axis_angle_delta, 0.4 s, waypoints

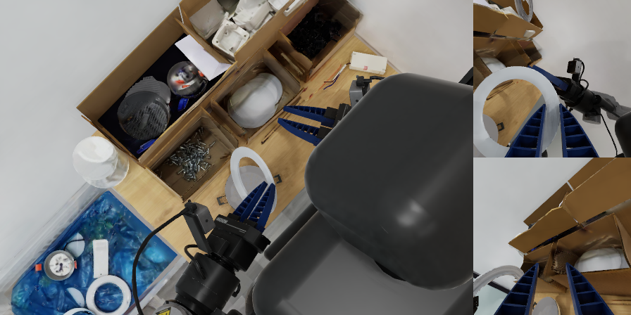R 225 -122 149, 89 43 -12, 25 -70 -67, 38. L 158 11 200, 18 -98 -12, -57 -20 80, 18. Camera 131 118 1226, 10 -11 -99, -73 -68 0

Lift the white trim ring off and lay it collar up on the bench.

right position: -5.8 0.2 -2.1; rotation: 0.95 -0.10 0.30 22.7; gripper: 4.0
left position: 2.0 -3.7 2.9; rotation: -0.72 0.65 0.23 36.0; gripper: 0.0
